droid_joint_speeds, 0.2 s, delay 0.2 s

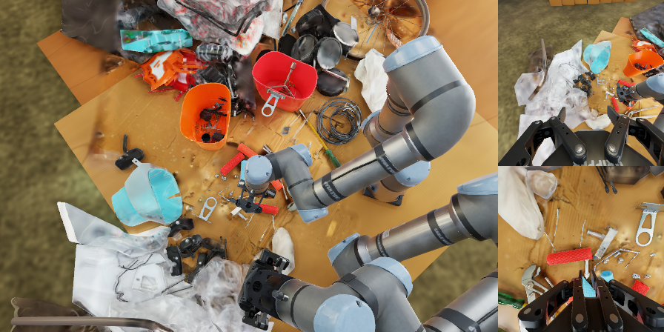R joints -49 -103 -121 -46 90 -49, 446 -13 54, 0 -1 -100, 100 -1 0, 22. L joints -45 -53 -111 -85 70 43, 375 270 434, 49 0 -87, -4 -100 -2, 88. Camera 380 249 1213, 10 -29 -95, -95 -32 0

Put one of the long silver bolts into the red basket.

[-0.01, -0.02, -0.01, 0.04, 0.03, 0.02, 0.75, 0.00, 0.00, 0.00, 0.00, 0.00, 0.00, 0.00]
